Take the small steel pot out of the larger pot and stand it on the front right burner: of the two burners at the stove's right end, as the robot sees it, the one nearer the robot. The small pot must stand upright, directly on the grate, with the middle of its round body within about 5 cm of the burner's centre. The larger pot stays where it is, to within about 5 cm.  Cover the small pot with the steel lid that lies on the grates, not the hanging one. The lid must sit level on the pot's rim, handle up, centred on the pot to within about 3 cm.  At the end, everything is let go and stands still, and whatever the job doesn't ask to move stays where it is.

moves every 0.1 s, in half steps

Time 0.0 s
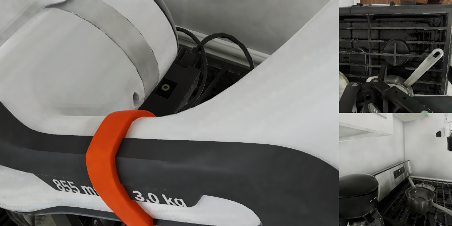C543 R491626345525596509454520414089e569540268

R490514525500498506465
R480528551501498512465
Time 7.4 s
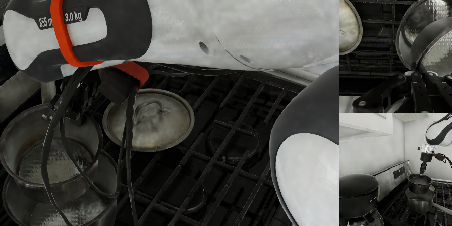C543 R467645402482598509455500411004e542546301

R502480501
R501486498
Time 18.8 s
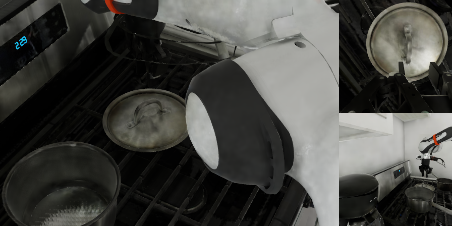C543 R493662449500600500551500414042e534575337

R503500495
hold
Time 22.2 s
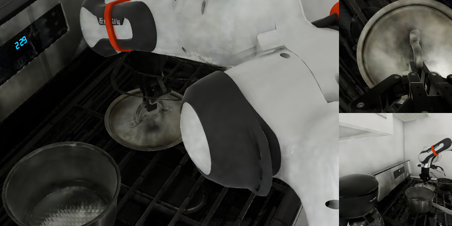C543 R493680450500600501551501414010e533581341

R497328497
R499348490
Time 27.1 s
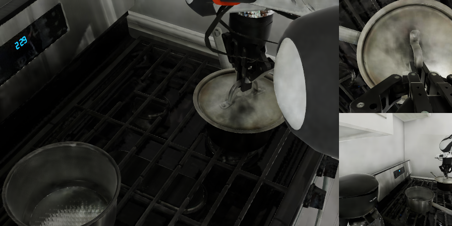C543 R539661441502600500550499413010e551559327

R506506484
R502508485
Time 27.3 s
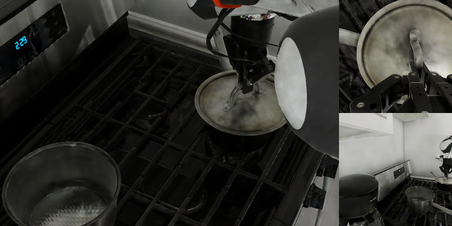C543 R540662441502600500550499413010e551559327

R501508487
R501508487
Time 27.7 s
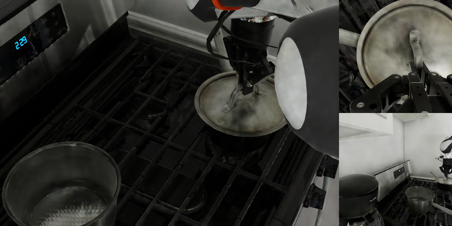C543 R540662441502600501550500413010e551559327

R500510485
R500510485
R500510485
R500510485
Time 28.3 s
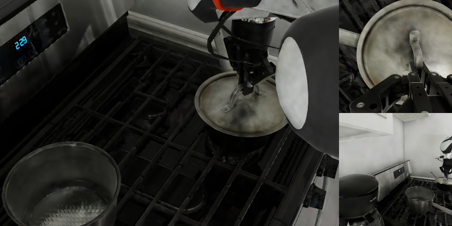C543 R540662441501600501551500414010e551558327

R498508486
R498508486
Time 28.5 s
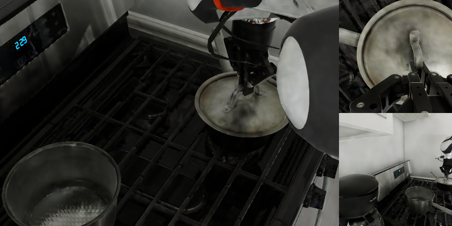C543 R540662441501600501551501414010e551558327

R499508488
R499508488
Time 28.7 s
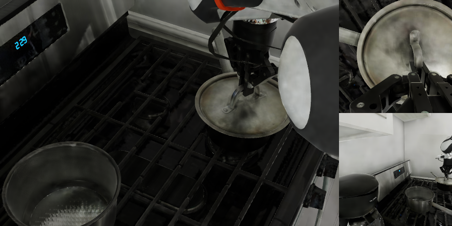C543 R540662440500600501552501414010e552558326

R498508490
R498508492
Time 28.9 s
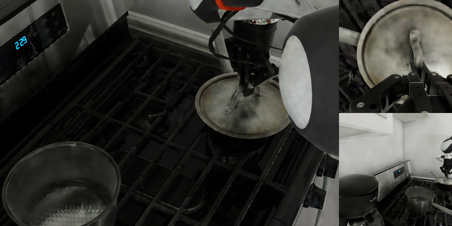C543 R540662440500600501552501414010e552558326

R499508494
R499508494
R499508494
R499508494
R499508494
R499508494
R499508494
R499508494
R499508494
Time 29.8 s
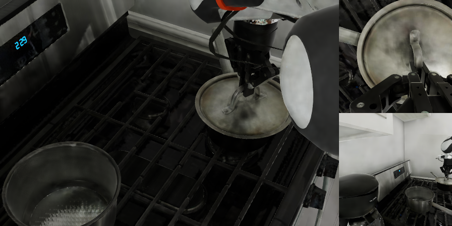C543 R540662440500600501552501414010e552558326

R499508494498500499530
R499508494498500499530
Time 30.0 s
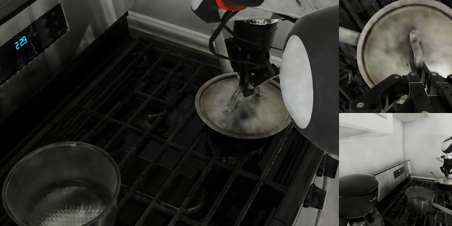C543 R540663439500600500552500414016e552558326

R499508494498500499529
R498496507502502500520
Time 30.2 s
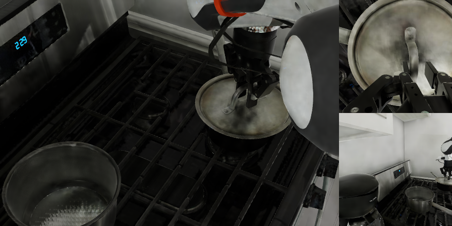C543 R540665437500600498552499414030e552558326

R498484517504502499510
R499482519
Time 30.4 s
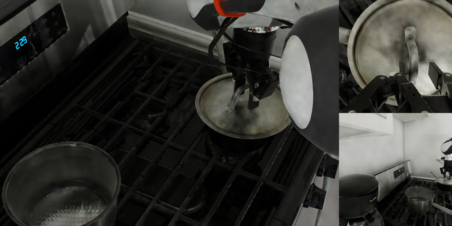C543 R540665437500600499552499414040e552558326

R498484517
R500488515
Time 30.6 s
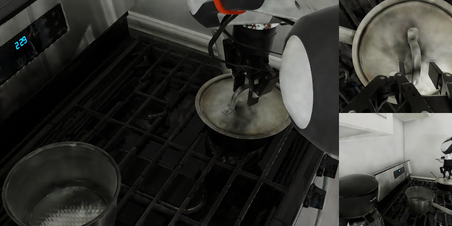C543 R540664439500600500552500414040e552558326

R500494508
hold
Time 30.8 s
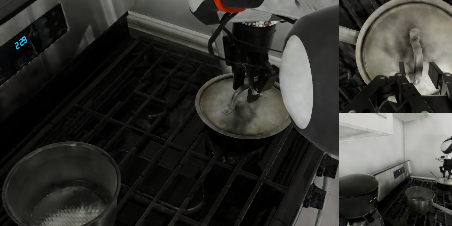C543 R540663439500600500551500414040e552558326

hold
R502504500
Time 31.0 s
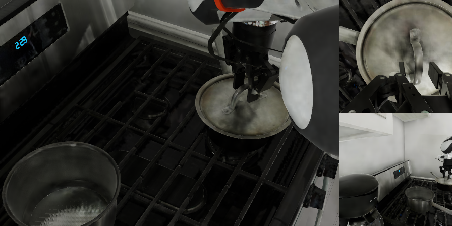C543 R540663439500600501551501414040e552558326

R502504500
R502470500498500499516
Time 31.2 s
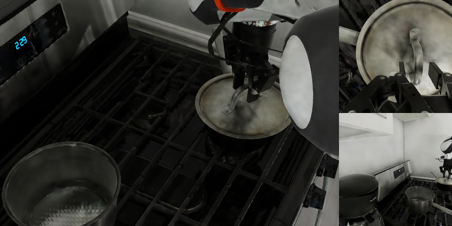C543 R540663439500600501551501414040e552558326

R502438500500498498516
R502406500500498498530
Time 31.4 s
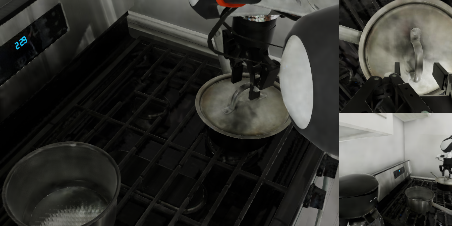C543 R540660440500600500551500414054e552557326

R503386495500498498520
R504376491500500498532
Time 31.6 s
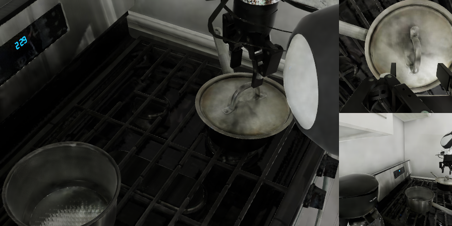C543 R539652441500600501551501414067e552556324

R506376490498500499526
R506414490498500499517
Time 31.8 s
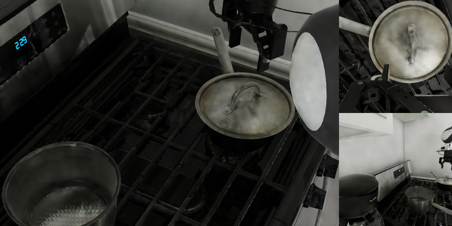C543 R539643440499600501551501414085e553555322

R506452492500500498508
R508484492
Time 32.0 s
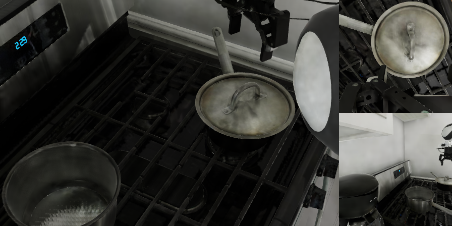C543 R539639440499600501551501414088e553554322

R508500492
R508502492
R508502490
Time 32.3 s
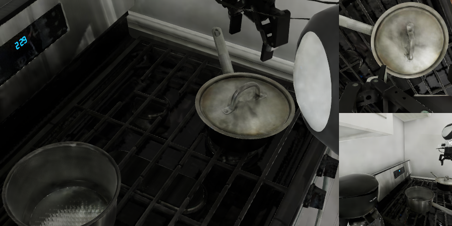C543 R539638440500600501551501414088e553554321

R506502492
R502500493
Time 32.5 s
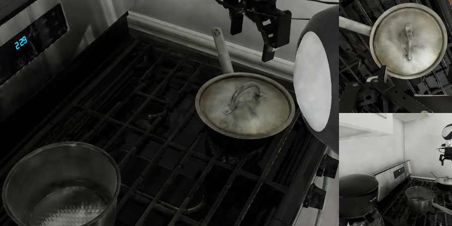C543 R540639440500600500551500414088e553554321

R500500494
R501498496
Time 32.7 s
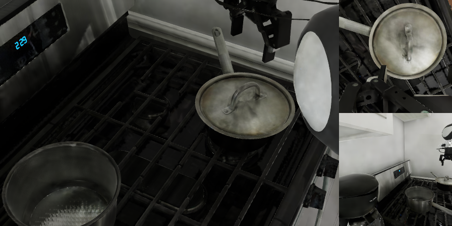C543 R540639440500600500551500414088e553554321

R499498496
R499496496
R499496496
R499496496
hold
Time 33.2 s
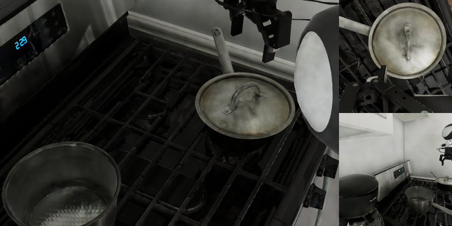C543 R540639439500600500551500414088e553554321

hold
hold
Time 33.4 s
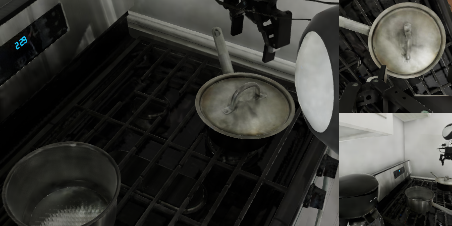C543 R540638439500600500551500414088e553554321

hold
hold
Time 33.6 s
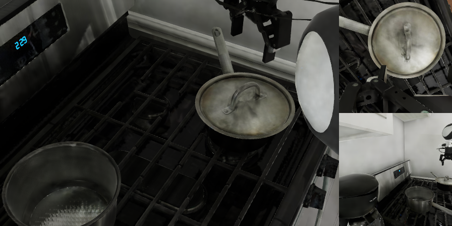C543 R540638439500600500551500414088e553554321

hold
hold
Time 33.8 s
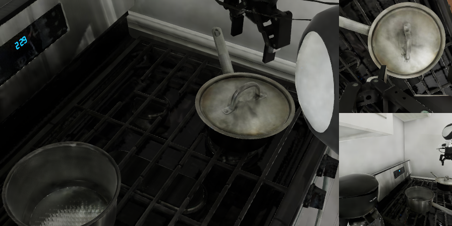C543 R540638439500600500551500414088e553554321

hold
hold
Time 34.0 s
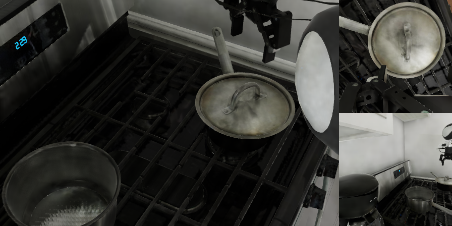C543 R540638439500600500551500414088e553554321

hold
hold
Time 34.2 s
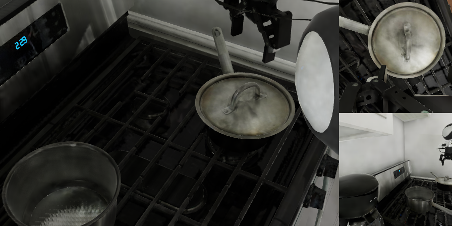C543 R540638439500600500551500414088e553554321

hold
hold
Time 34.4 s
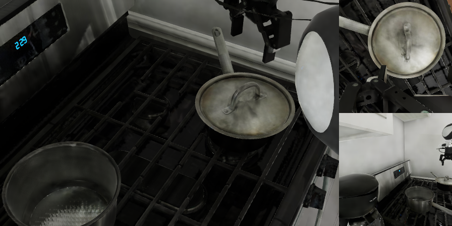C543 R540638439500600500551500414088e553554321

hold
hold
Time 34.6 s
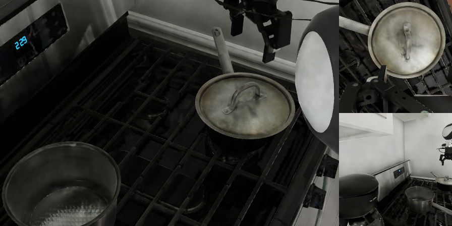C543 R540638439500600500551500414088e553554321

done
